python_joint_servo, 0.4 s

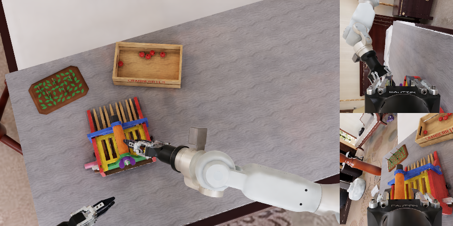R joints -12 44 -32 115 128 -6 42, 518 34 234, 57 61 -55, 4 -68 -73, 45. L joints -48 -3 111 -117 35 -30 -24, 365 124 251, 36 -91 -22, -14 18 -97, 35. Camera 164 15 1458, 32 -8 -95, -25 -97 0
right.servo_j([-0.215, 0.777, -0.567, 2.014, 2.226, -0.104, 0.734])
right.gripper.move(0.045)
left.servo_j([-0.842, -0.058, 1.941, -2.037, 0.605, -0.518, -0.415])
left.gripper.move(0.035)

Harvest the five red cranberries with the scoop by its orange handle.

right.servo_j([-0.174, 0.748, -0.457, 2.101, 2.340, -0.133, 0.860])
right.gripper.move(0.046)
left.gripper.move(0.036)
